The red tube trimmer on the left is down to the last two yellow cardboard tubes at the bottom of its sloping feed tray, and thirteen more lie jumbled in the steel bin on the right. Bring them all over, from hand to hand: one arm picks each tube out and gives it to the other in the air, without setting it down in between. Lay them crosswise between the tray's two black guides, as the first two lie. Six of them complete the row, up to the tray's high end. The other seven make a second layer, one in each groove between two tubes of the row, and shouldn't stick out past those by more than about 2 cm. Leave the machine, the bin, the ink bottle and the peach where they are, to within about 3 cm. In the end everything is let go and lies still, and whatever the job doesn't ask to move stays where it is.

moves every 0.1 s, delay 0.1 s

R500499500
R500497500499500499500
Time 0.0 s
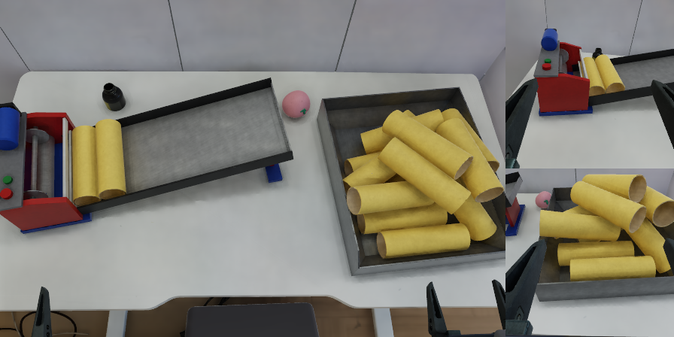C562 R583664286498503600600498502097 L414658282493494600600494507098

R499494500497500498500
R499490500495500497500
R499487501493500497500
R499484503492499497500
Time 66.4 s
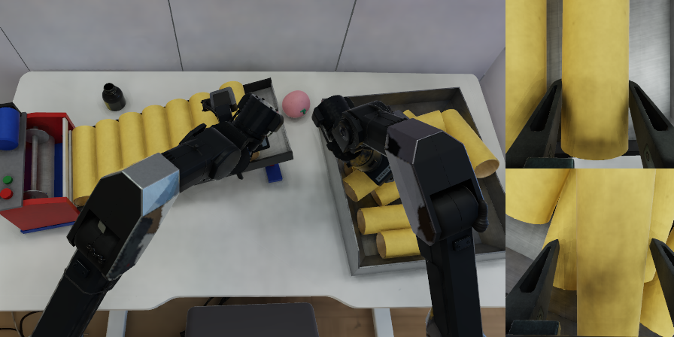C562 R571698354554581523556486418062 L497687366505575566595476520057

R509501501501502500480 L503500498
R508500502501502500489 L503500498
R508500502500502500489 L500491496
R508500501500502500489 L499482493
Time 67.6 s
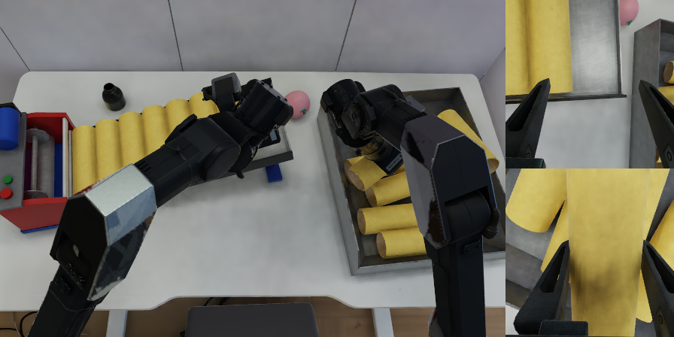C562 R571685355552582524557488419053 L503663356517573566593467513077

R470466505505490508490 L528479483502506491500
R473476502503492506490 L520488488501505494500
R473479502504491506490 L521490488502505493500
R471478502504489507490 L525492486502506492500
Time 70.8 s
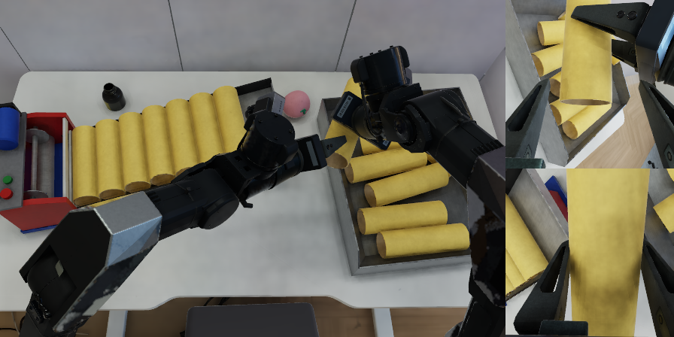C562 R546661359487583555586537465053 L533653343571541557563427474077

L512512504503501504500
L513512502502501502500
L514512501
L514513502
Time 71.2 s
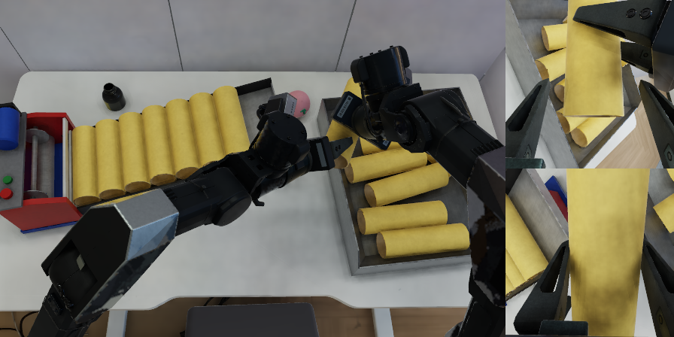C562 R546661359487583555586537465053 L537658345570543557566431471077

L513510501501500501492
L510508500500500501492
L507504499500501500468
L504502499500501500471
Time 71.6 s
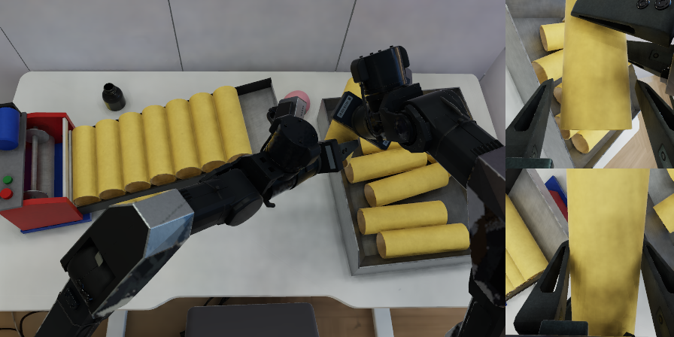C562 R546661359487583555586537465053 L540661346570543558566431471058

L502502499500500501484
L502502499500500501488
L502501499500500500488
L502501499500500500488
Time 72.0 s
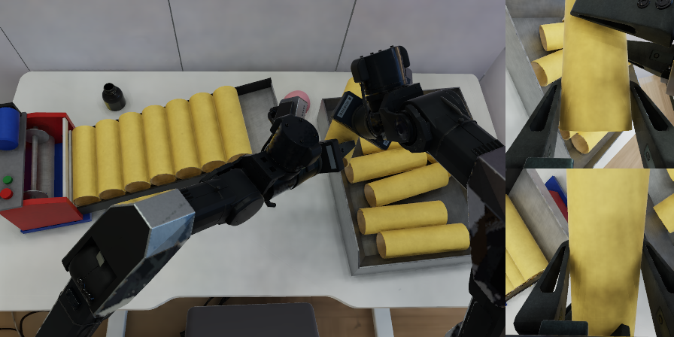C562 R546661359487583555586537465054 L540661346570543557566431471054

R500500500500499499523 L502502499
R500500499500499499523 L502502499
R502492496500500500515
R504484493 L500498500
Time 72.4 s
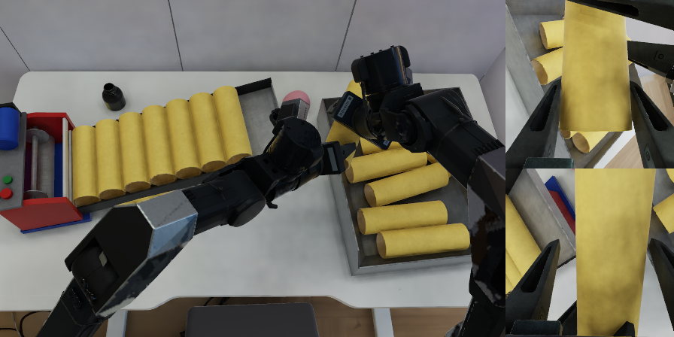C562 R546661359487583555586537465074 L541662345570543557567431471054

R508477492 L499497501
R512475492501502500500
R522488498501507498500 L494501505501499501490
R528500504501511496500 L488503509501498502490
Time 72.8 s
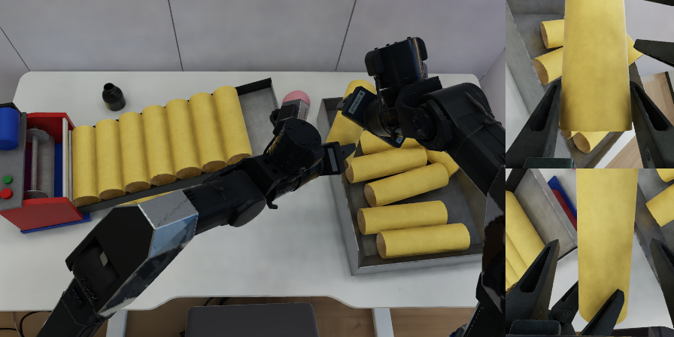C562 R549653356488582555586537464075 L541662345570544557567432471054

R530511507501514495500 L483504512500495504490
R528518508501514494500 L480504514500492505490
R527521508501514494500 L481503512501492506490
R526522509500515494500 L482503511501492506490
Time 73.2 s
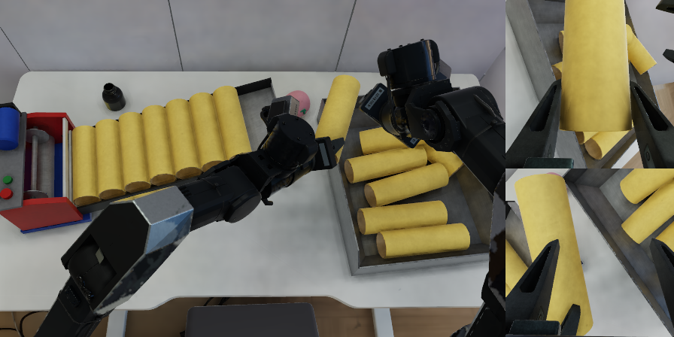C562 R560656359504581559580533449075 L536664349563546562572435476054

R526523509500515494500 L481503512500492506490
R525524509500514494500 L481503512500492506490
R525524509500514494500 L481502513501492506490
R525523509500514495500 L483501512501493505490
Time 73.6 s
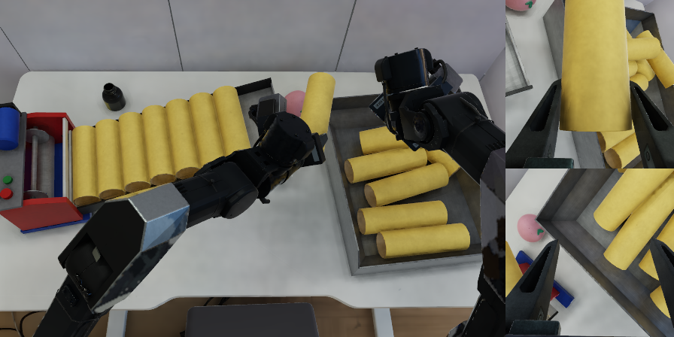C562 R571664363525578558568528433075 L528666354549552570581443485054

R525523509500515495500 L482502512501493505490
R525523509501515494500 L481503513501492506490
R522521508500514494500 L482504513500492506490
R519519506500514494500 L483504512500492506490
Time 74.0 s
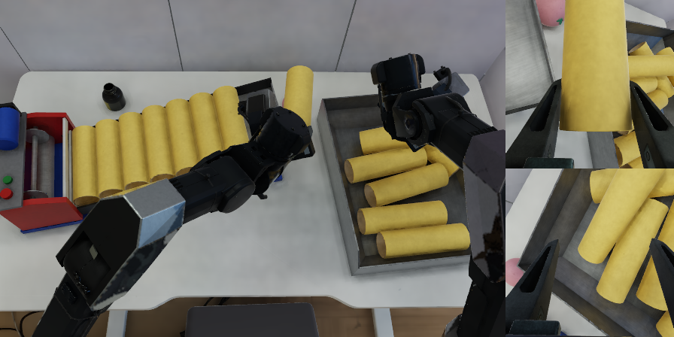C562 R580672367542574553554526420075 L521667358538555575586450493054

R516515506500515494500 L484504511500492506490
R513513505500515495500 L485506510500492506490
R510511505500514495500 L488504509500492506490
R508509504500513494500 L489503508500492506490
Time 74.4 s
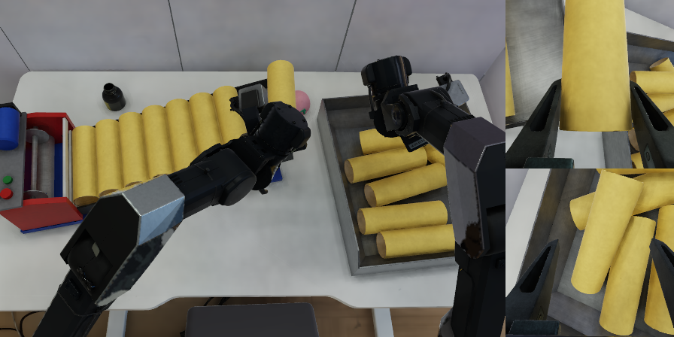C562 R585676368556570545539525411075 L516668361526557578590457502054

R506508503501513494500 L492502507501492505490
R503507503501513494500 L493502505501492505490
R501507503500513494500 L494502504500492506490
R500507504500512494500 L496502503500493506490
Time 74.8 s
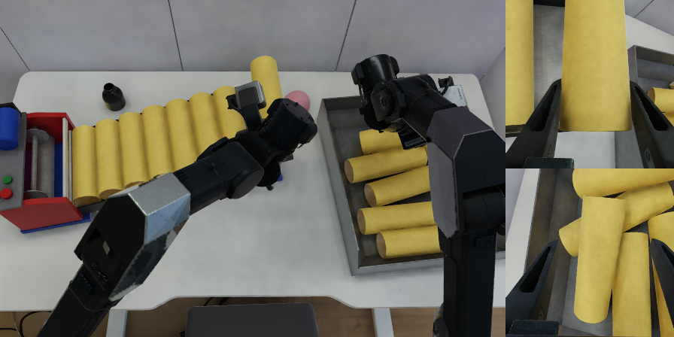C562 R591678369571564530518526405075 L511668364509558581593465514054

R498507504499508496500 L497502503500495503490
R497507504499504497500 L496503503500497502490
R496504503 L497502502
R495502502
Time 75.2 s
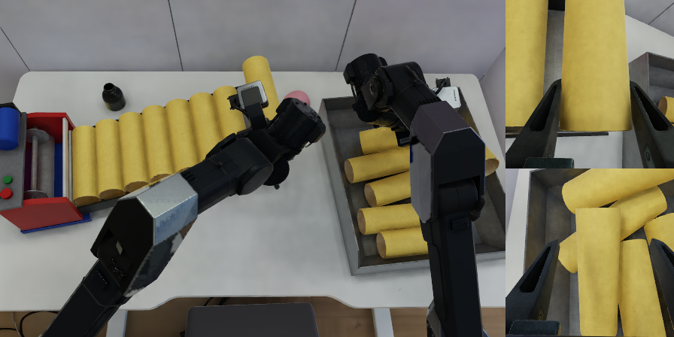C562 R592679370576561523509526404075 L510669364504558582593468518054

R495501501
R495501501
R495502501
R495502500
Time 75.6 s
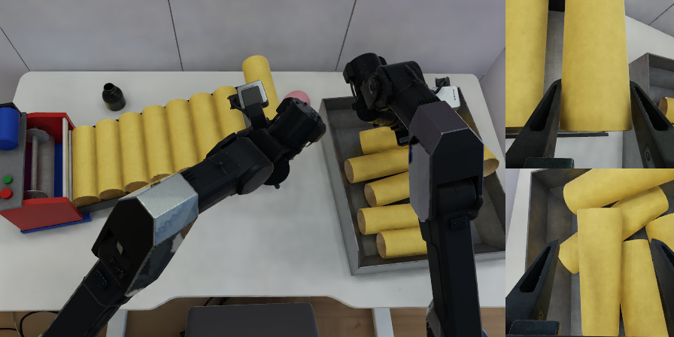C562 R592679370576560523509526404075 L510669365504558582593468518054

R495502500
R495501500
R497500501
hold
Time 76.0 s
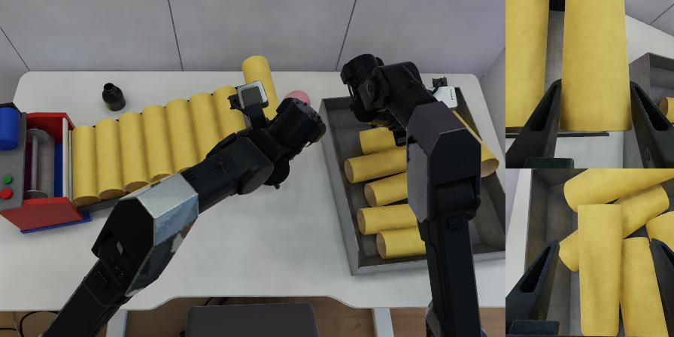C562 R591680370576560524510526404075 L510669365503558581593469518054

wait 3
R504507502 L499509499
R508514505 L498519499
R513519505 L498528498
R517520505 L500530499
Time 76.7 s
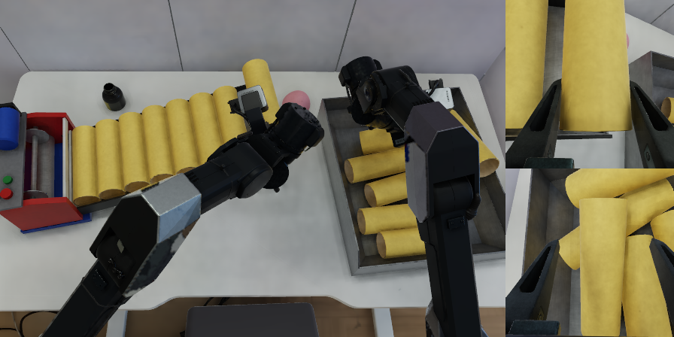C562 R590684372576560526513526404075 L510675365503558582593468518054

R521521504 L503526500
R524522504499503501500 L505524500
R522523504499503501500 L505519500
R521522504 L505516499
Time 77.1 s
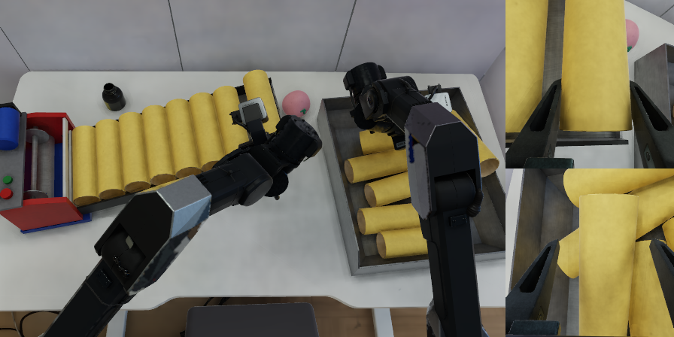C562 R594690375576559526513525404075 L511682365503557582593468519054

R518519503 L503508499500500500514
R516514501 L502503499500500500507
R513508500500502501467 L502501498
R512503499500502501467 L501501498
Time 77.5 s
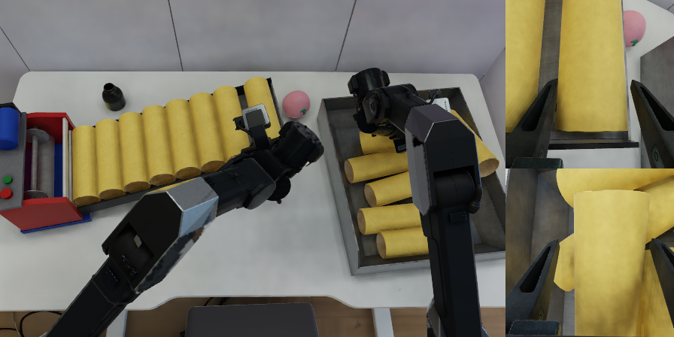C562 R597696377576559526513525404068 L512686366503558582593469519062

R511501499500502500480 L498492495
R510501499500502500488 L496483492
R510501498500503501488 L495475490
R510501498500503501488 L494473490
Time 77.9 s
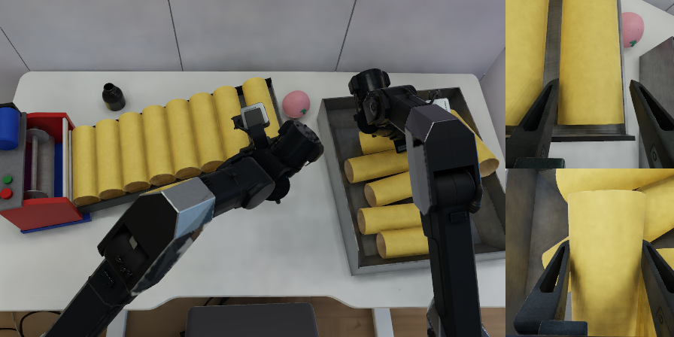C562 R597697377576559526513525404054 L511682364503558581593469519061

R507494499 L494477490500504500517
R501488499 L494481491499507500517
R490477498501499500490 L493483493499509500509
R483467497502498501490 L493483494499509500500
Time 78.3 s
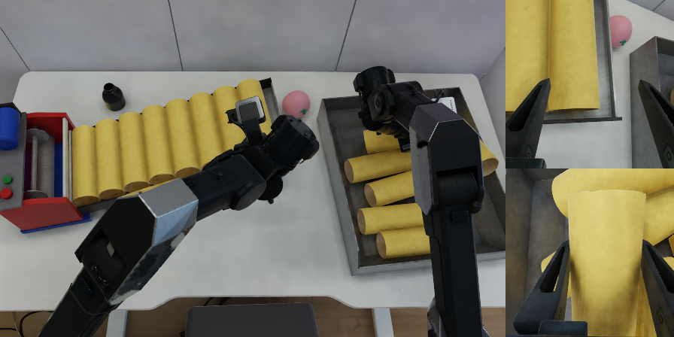C562 R600695376577560523510523403054 L510674360508558581594469513077

R484472498502498501490 L493489497499505500500
R476472500504495501490 L494490497499505500500
R470471498504492502490 L495491496499507500500
R465466497504491503490 L493489497499506500500
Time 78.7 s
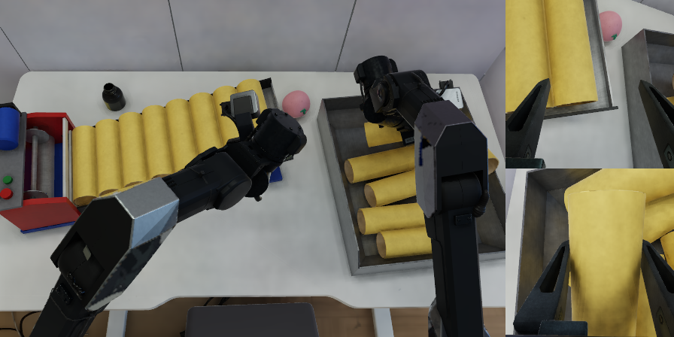C562 R595684374575561526512526404054 L508669358517560578595469503077

R464464496504491503490 L492487497499506500500
R464467496504491502490 L493488496499507500500
R464468496504491502490 L492489496499507500500
R463468496504491503490 L493488496499506500500
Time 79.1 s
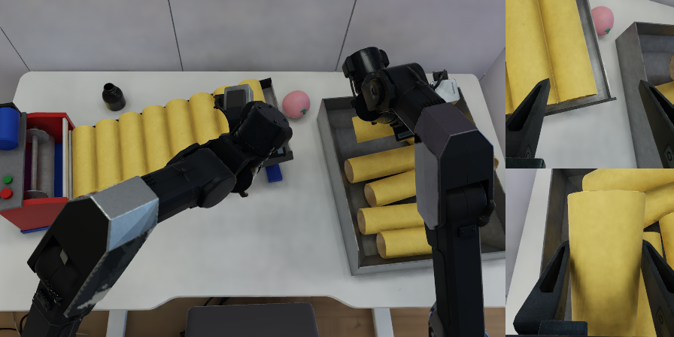C562 R587674372571562534519530406054 L506665356524561576595468495077

R462468496505491503490 L493488497499506500500
R462468495505491503490 L493488496499507501500
R472479496503493502490 L493494498499504501500
R471481496504492503490 L493492497499505500500
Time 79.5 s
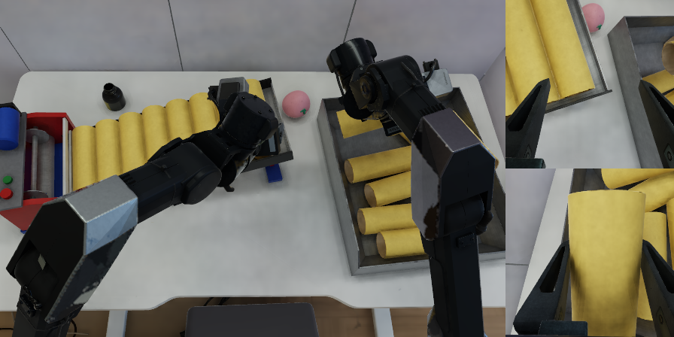C562 R576663370565562544526535410054 L505659355531561573594468487077

R466479495504490503490 L493489494499508501500
R470481495504492502490 L492490496499505500500
R467483495504491503490 L492487496499506500500
R463483494505489504490 L491487494498509501500
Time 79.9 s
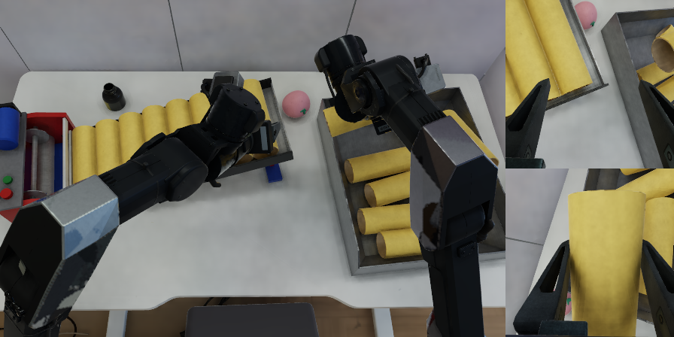C562 R568658369559563550532539414054 L503656352538563568592468478077

R455481493506487505490 L490484494499509500500
R454482492506487505490 L490480495499509499500
R454488492506488504490 L491480494499510500500
R453491491505488504490 L491480495499510500500
